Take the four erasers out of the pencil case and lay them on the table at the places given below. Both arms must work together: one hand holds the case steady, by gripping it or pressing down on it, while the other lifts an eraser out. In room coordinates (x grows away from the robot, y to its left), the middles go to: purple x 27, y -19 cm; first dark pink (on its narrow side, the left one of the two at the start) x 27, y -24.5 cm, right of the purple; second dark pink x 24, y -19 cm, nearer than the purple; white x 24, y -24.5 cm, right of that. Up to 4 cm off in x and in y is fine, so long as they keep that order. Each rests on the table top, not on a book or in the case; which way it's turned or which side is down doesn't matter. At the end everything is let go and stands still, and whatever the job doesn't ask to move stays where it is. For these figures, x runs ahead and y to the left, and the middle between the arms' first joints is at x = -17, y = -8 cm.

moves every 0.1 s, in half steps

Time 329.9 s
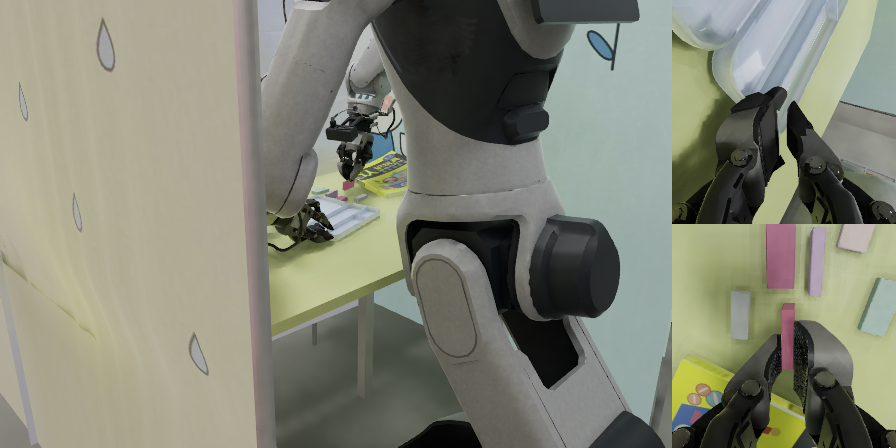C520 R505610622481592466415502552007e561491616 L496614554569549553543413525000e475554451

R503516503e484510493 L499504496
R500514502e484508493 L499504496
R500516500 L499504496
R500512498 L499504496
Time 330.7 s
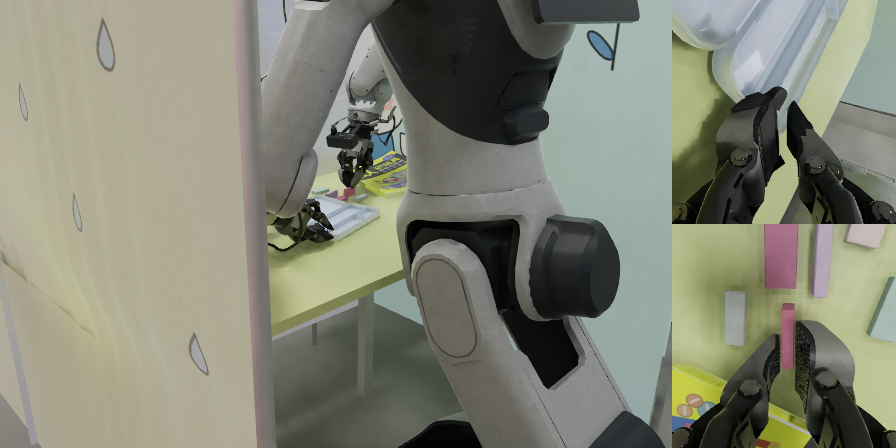C520 R505614622481592466415502552013e559494615 L496614554569549553543413525000e475554451

R500502500500500500509 L499504496
L499504496
L499504496
L499504496
L499504496
L499504496
L499504496
L499504496
L499504496
L499504496
L499504496
L499504496
L499504496
R498488500 L500496498
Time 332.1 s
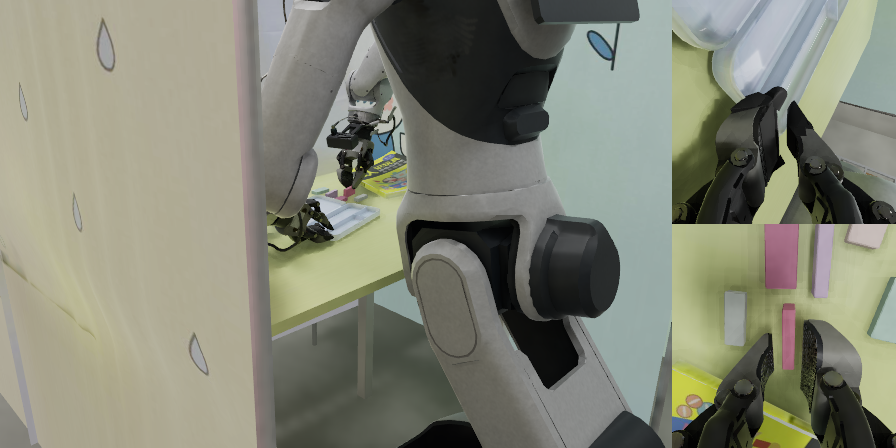C520 R505614622481592466415502552018e559493615 L496614554569550553543413526000e475554451

R498476500 L502488500
R500456500 L492476494
R504446499 L482466486
R505438497500500500540 L468460477
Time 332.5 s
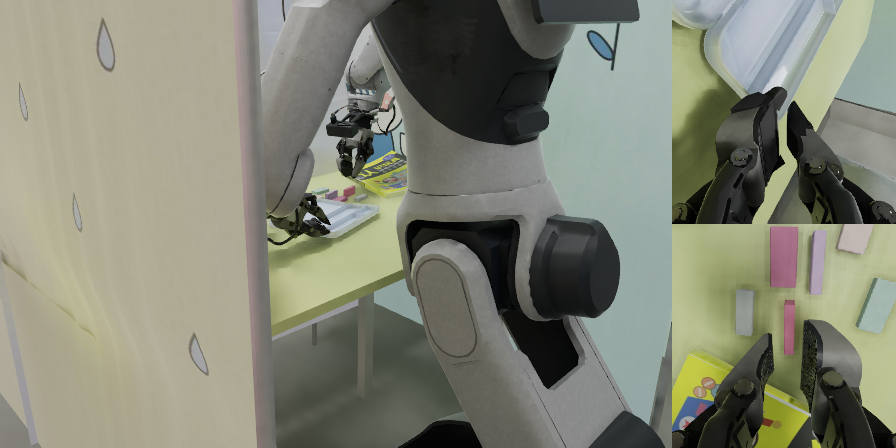C520 R506605621481592466414502552024e561487616 L493609552569550552543414527000e474553449

R509436494500500500540 L463456472
R507444496500500500539 L466462475
R505454497500500500520 L471468480
R504474499500500500509e501474494 L485482489
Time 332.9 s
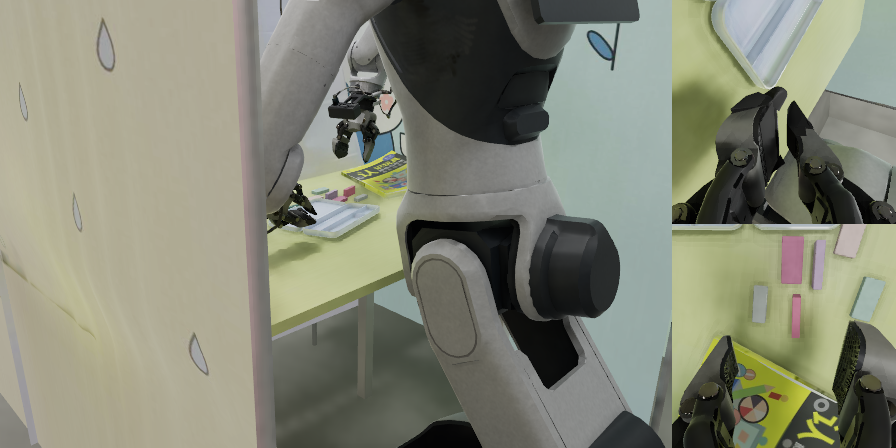C520 R507596620482592466414502552068e564478615 L487603547569550552543414527000e471550444

R502490500e495486495 L495492497
L502496500
L502496502
hold
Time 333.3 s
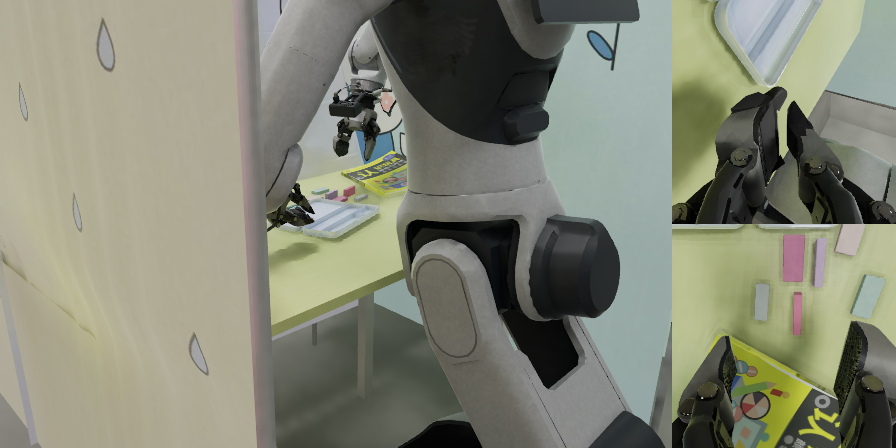C520 R507595620482592466414502552070e563477615 L487602547569551552543414527000e471549444

hold
hold
hold
hold
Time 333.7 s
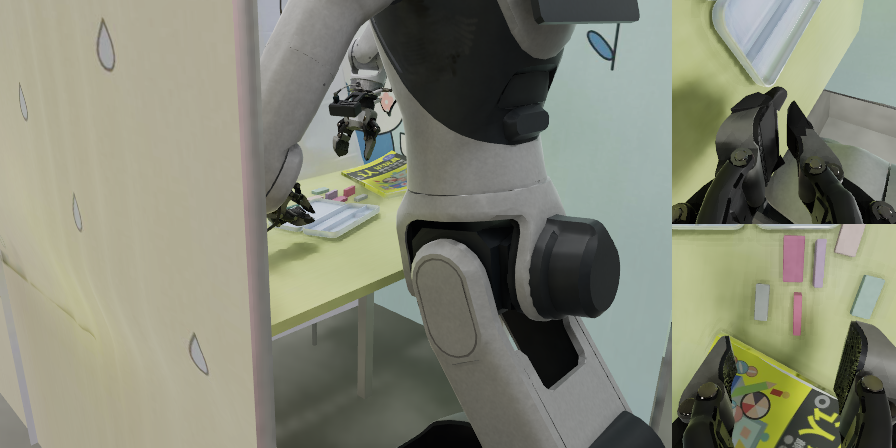C520 R507595620482592466414502552070e563477615 L487602547569550552543414526000e471549444

hold
hold
hold
hold
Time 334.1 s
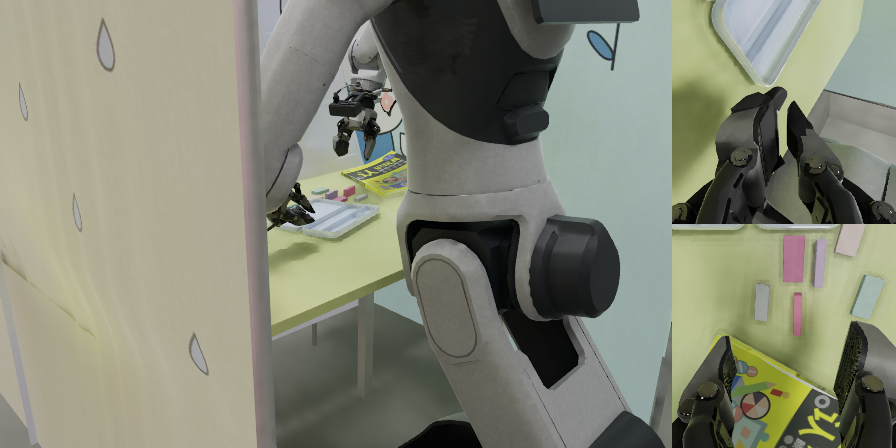C520 R507595620482592466414502552070e563477615 L487602547569550552543414526000e471549444

hold
hold
hold
hold
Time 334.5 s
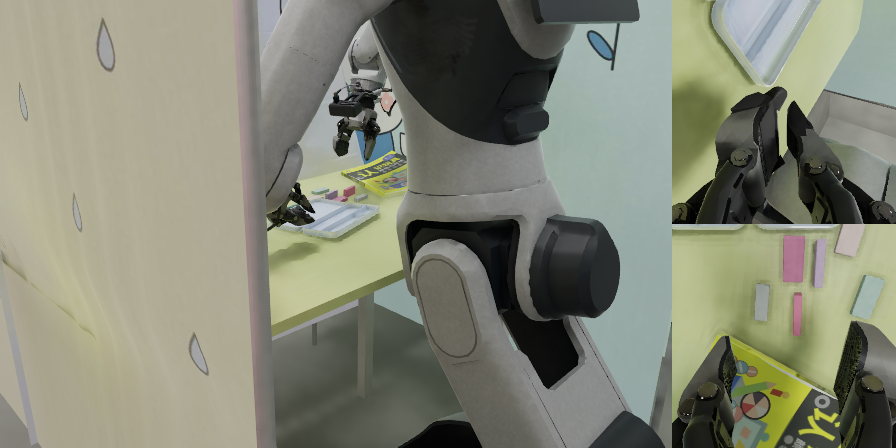C520 R507595620482592466414502552070e563477615 L487602547569550552543414526000e471549444

done
